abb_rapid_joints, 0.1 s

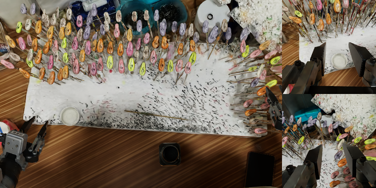R joints -118 73 54 134 28 -26 -12, 320 -307 342, 82 11 -56, 8 -99 -9, 33. L joints 114 -60 -41 -114 -21 4 17, 311 273 235, 78 -32 -54, -38 -93 1, 35. Camera 112 26 1210, 25 -2 -97, -8 -100 0
T_ROB_R: MoveAbsJ [-117.7,73.0,54.3,133.8,27.6,-26.4,-11.6], vmax, fine, tool0;
T_ROB_R: g_MoveTo 32.6;
T_ROB_L: MoveAbsJ [114.4,-59.6,-41.3,-113.5,-21.0,4.1,16.9], vmax, fine, tool0;
T_ROB_L: g_MoveTo 35.2;

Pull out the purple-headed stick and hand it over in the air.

T_ROB_R: MoveAbsJ [-114.0,77.5,47.7,131.7,25.9,-25.9,-5.2], vmax, fine, tool0;
T_ROB_R: g_MoveTo 15.2;
T_ROB_L: MoveAbsJ [111.3,-59.2,-37.2,-112.1,-18.9,2.4,18.0], vmax, fine, tool0;
T_ROB_L: g_MoveTo 25.1;
